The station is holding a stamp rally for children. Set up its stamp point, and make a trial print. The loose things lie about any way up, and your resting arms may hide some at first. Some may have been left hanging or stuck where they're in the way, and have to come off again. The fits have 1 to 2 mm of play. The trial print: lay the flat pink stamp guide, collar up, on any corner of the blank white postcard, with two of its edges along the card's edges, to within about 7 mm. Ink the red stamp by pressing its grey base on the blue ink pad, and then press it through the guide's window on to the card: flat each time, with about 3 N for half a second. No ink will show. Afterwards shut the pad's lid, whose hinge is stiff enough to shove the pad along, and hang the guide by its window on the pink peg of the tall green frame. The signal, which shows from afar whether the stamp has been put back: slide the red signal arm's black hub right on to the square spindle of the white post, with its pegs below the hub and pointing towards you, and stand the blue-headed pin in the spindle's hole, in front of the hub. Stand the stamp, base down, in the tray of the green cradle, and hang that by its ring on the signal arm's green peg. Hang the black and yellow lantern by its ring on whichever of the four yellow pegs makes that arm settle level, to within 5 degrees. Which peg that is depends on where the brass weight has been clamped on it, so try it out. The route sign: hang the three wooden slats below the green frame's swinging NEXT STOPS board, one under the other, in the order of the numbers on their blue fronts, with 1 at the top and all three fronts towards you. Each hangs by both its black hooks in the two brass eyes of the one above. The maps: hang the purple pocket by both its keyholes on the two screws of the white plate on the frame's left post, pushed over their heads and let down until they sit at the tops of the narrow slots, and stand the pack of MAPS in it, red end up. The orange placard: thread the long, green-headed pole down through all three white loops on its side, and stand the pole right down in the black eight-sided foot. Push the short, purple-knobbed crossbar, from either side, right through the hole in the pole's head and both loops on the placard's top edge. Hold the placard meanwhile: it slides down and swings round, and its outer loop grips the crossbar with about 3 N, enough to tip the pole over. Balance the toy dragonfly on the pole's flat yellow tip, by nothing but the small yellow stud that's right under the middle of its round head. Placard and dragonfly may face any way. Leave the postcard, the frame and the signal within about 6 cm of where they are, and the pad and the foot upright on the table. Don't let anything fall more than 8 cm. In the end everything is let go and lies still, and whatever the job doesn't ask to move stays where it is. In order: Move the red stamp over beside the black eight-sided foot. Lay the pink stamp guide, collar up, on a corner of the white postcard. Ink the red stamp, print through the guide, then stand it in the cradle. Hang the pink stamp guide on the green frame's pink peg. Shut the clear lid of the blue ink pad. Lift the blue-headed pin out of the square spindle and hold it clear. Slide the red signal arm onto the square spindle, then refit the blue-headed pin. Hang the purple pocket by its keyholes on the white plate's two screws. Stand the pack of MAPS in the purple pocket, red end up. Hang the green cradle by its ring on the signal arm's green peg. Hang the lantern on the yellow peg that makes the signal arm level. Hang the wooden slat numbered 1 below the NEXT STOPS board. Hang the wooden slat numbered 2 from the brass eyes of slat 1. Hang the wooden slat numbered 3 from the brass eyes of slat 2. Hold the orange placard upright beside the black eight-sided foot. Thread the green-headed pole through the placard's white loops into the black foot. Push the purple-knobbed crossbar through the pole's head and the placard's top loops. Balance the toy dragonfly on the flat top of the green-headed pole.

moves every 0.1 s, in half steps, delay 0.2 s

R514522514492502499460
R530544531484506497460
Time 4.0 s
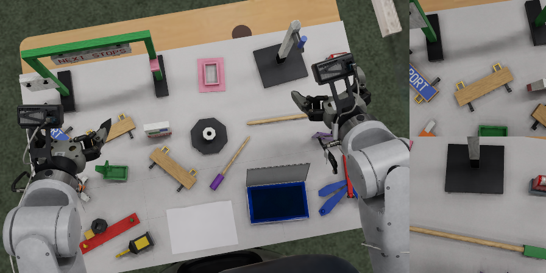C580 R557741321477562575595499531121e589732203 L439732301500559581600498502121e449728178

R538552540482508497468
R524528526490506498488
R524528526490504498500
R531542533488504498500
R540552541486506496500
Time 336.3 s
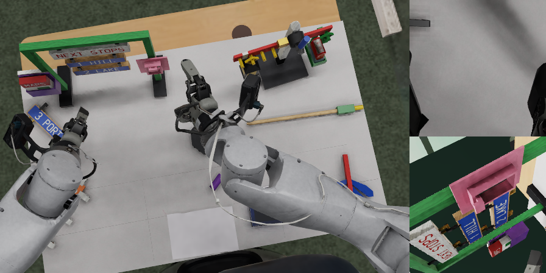C580 R488752324456545578496585448115e588724240 L427776305494580560553452570075e397695202

L489504490487504508500
L481510481473508514500
L478506484471510516500
L482506487472510514500
L494504497483506507500
L502502500487506506500
L503506492483508507500e504476539
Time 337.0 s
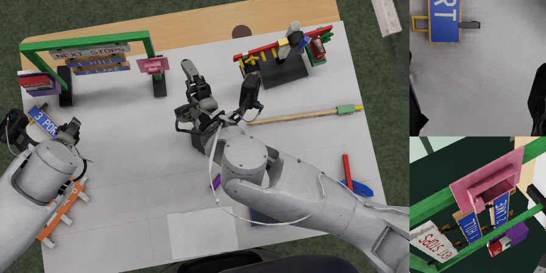C580 R488752324456545578496585448115e588724240 L421778300487590540561475575075e397691208

L503504496485508508500e502460551
L504502501489506506500
L502502500487506508500
L503504494483508507500
L498500500482510511500
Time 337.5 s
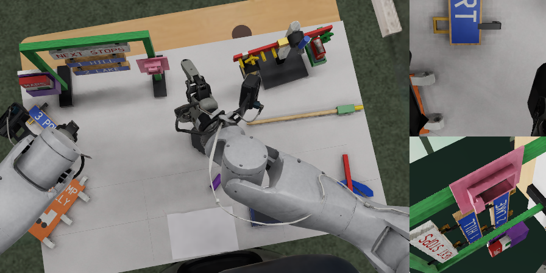C580 R488752324456545578496585448115e588724240 L419780298482594528566490575075e397685217

L502500502487506508500
L507498505495504503500
L508500503
L510502502
L510500502
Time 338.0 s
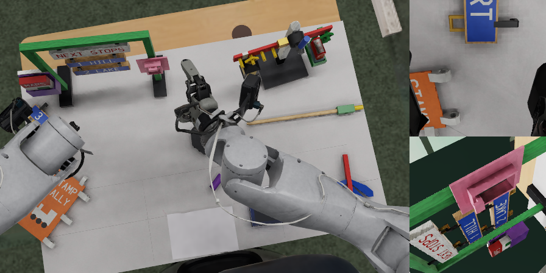C580 R488752324456545578496585448115e588724240 L418780297478596519568502573075e399677226

L512500504
L510500504
L508500501
hold
hold
L507524497500500500467
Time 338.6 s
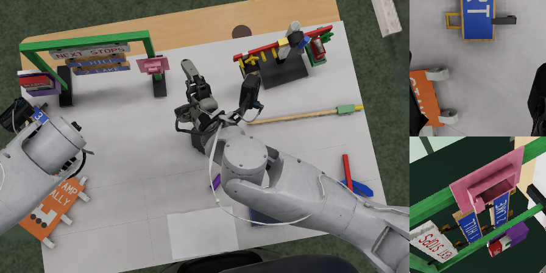C580 R488752324456545578496585448115e588724240 L419780297478596519569502573075e400677226

L511542494500500500467
L510542487498500500478
L501534496500500500495
L493528503e513496520
L492526501e513490522
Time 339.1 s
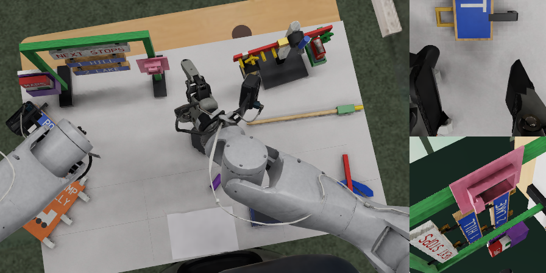C580 R488752324456545578496585448115e588724240 L421787296478596519569501572043e402680227

L489516502
L493514503
L496514501
L496514499
L496512501e512490516
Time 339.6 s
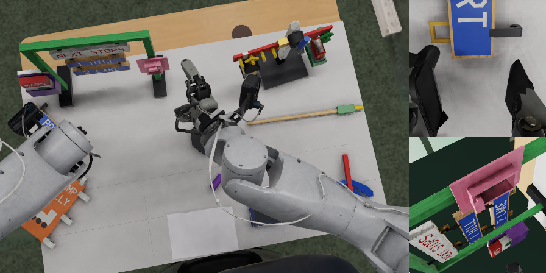C580 R488752324456545578496585448115e588724240 L420792297478596519569501572043e404680231

L496514501e513490520
L491506503
L494502501
hold
hold
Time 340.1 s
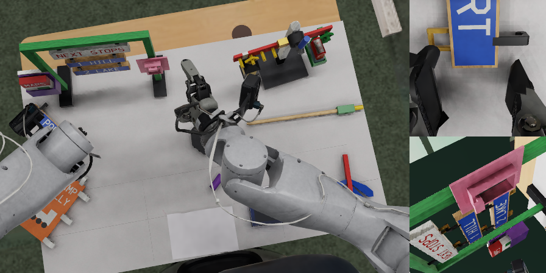C580 R488752324456545578496585448115e588724240 L419794297478596519569501572043e406679233

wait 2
L500500500500500500468
L500500500500500500468
L500500500500500500480
L500500500500500500483
L500500500500500500483
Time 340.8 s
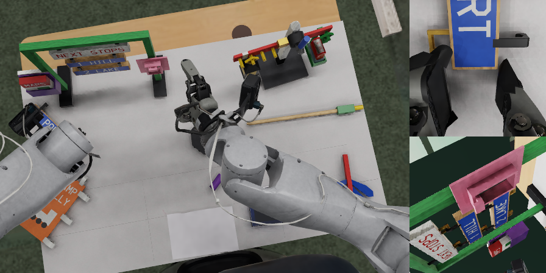C580 R488752324456545578496585448115e588724240 L419794297478596519569501572028e406679233

L500500500500500500483
L504498499500498500490
L508498499500494500490
L529498496500486500490
L546500491500478500490
L564502492500474498490e526518516
L568502493498472498490e533518521
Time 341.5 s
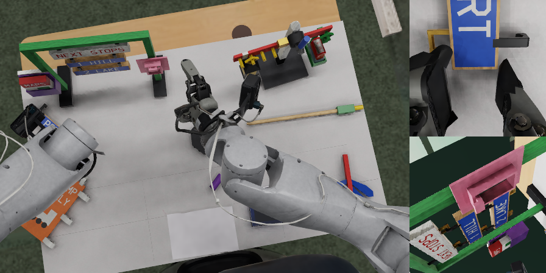C580 R488752324456545578496585448115e588724240 L421794297476595518563502578028e408681234

L569500501500476500490
L564500506500478500490
L546502501498486498490
L536502506500486498490e528494525
L527502506500484500490e532488529
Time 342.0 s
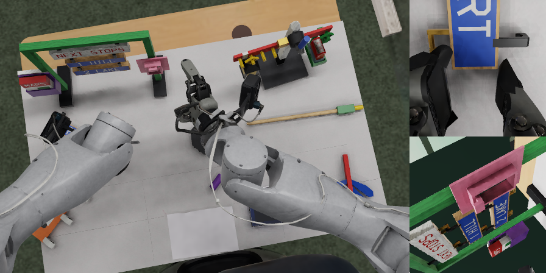C580 R488752324456545578496585448115e588724240 L437794297473596512544501590028e415687238

L527496508500488502490
L521498507500490502490
L515500504500494500490
L514502502500494500490e518488517
L510502502500492500490e519484519
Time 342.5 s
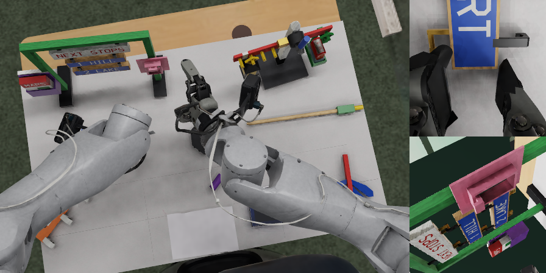C580 R488752324456545578496585448115e588724240 L444794298472596508533501594028e422686242

L509498506500494502490
L509500506500494502490
L514502504500494500490
L512502502500494500490
L506502499500496500517e509490507
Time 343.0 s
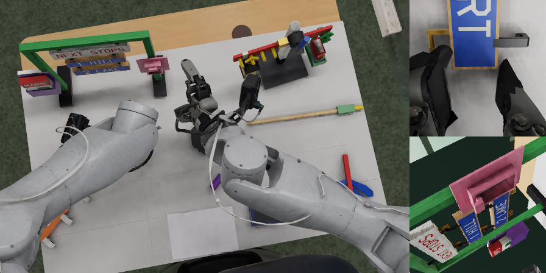C580 R488752324456545578496585448115e588724240 L447794298471596506528502596028e426685245

L502500498500500500517e505488507
L496498501500502502513
hold
hold
hold
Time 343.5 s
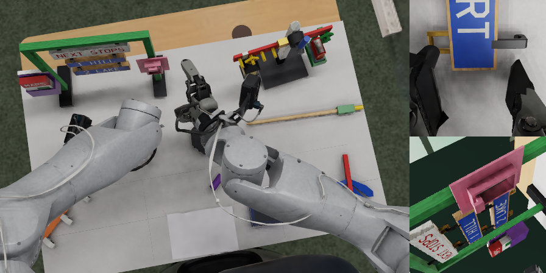C580 R488752324456545578496585448115e588724240 L448794299471596506525502597043e428684246

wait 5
L502492498
L504486499
L508468499502500498523
L508452499502498500523
L500466502502498500514e489472506
L495488503e495482503
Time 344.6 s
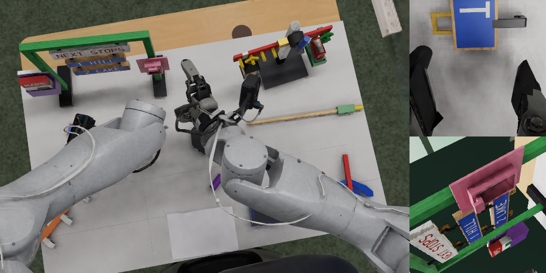C580 R488752324456545578496585448115e588724240 L451790298471596506526502596058e427683247

L488498500
L494500499
L494500501
L492500501
L492500501
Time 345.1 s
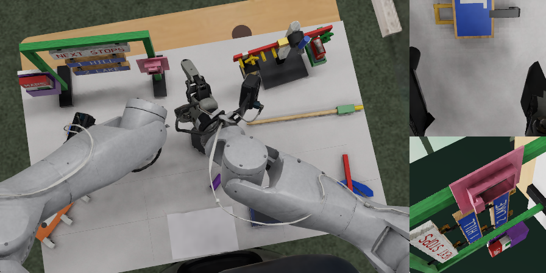C580 R488752324456545578496585448115e588724240 L451787298471596506526501596066e426680248

L494500501
hold
hold
L475490506498500498511
L458482512499500496511
L451480515500498498507
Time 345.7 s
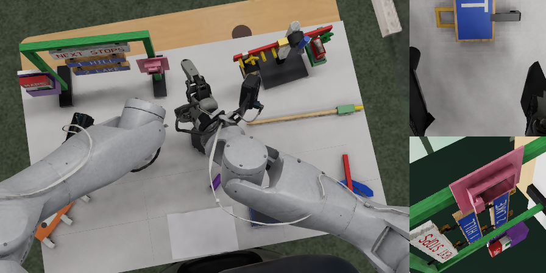C580 R488752324456545578496585448115e588724240 L450787298472596506526502597068e425679247

L475488506
L481492503e495476503
L481492503e495474505
L477488506500502500500
L483490505
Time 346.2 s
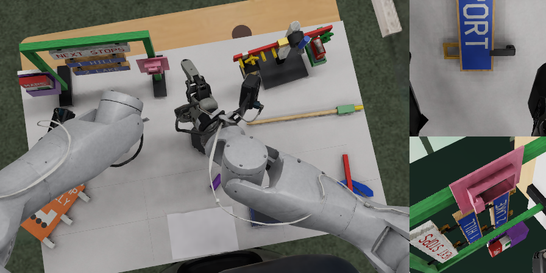C580 R488752324456545578496585448115e588724240 L442784300474596505525501597076e421675246

L483494503
L488496502e501480506
L486496502500500498500e503476507
L487492504
L493494505
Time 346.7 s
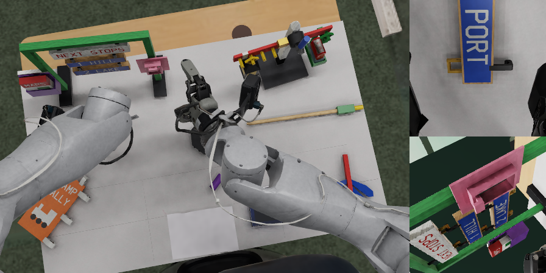C580 R488752324456545578496585448115e588724240 L437782301475597505525501597076e419671246

L496498501
hold
hold
hold
hold
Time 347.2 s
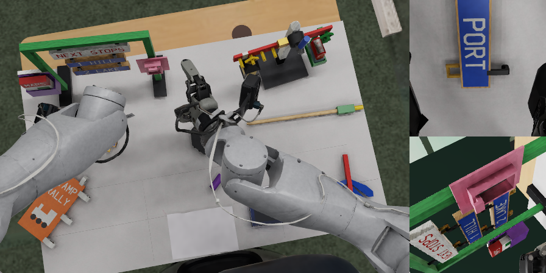C580 R488752324456545578496585448115e588724240 L436781302475597506525500597076e419670246

Le488524488
Le478548474
L505504497e477562466
L504502499e482566463
L494500499e486572459
L485502496
L481504495
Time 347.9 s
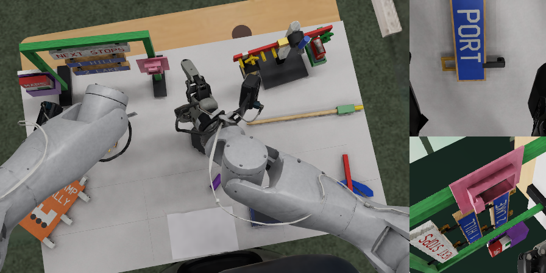C580 R488752324456545578496585448115e588724240 L438781302476597506526500597076e415678242

L480498501
L484498499
L492498501
L497496504
L499496504
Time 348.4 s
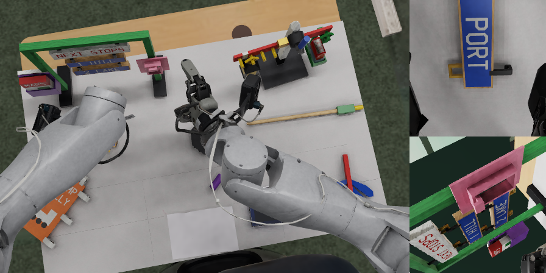C580 R488752324456545578496585448115e588724240 L436782301475597506526501597076e414683238

hold
hold
L493520503498500500478
L489538502498500500478
L498534500500500500486
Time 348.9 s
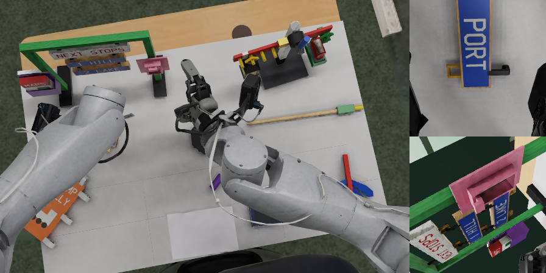C580 R488752324456545578496585448115e588724240 L435782302475597506525501597072e414684238

L506528501e519488521
L506526503e522482526
L499518508
L503516507
L505516505
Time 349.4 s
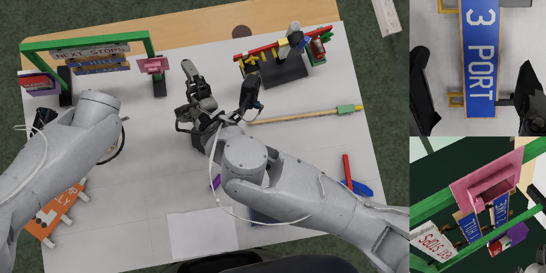C580 R488752324456545578496585448115e588724240 L433790301476597505524501597055e417684240

L508516501e519488519
L508512503e521482522
L503506509
L505510507
L510508504
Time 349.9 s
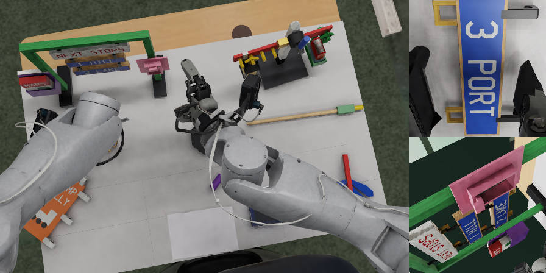C580 R488752324456545578496585448115e588724240 L432793301476597505525501597055e419683243

L510506502e514492512
L510502504e514490512
L507496507
L511498506
L512500504
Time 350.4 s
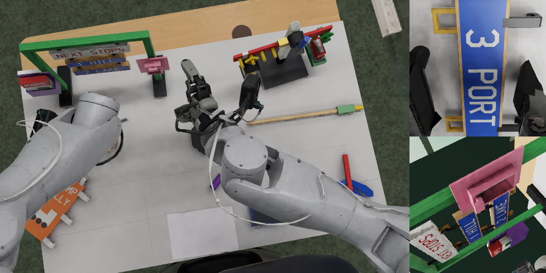C580 R488752324456545578496585448115e588724240 L431795301475597505525501597055e421682244

L508500501
hold
hold
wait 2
L500500502500500500460
L498500500500500500460
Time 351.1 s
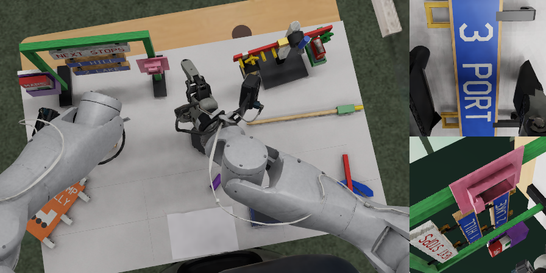C580 R488752324456545578496585448115e588724240 L432795302475597505525501597055e421682244

L498500500500500500469
L498500500500500500480e505492505
L496500499500500502480e505494505
L498498500500500502480
hold
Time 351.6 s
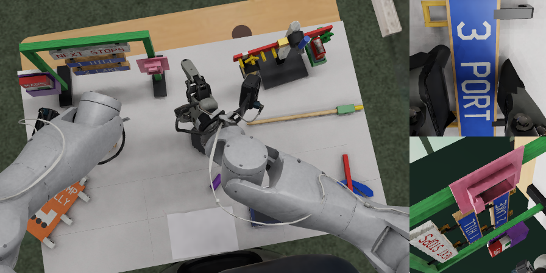C580 R488752324456545578496585448115e588724240 L432795302475597506525501597031e422681245

hold
hold
hold
hold
hold
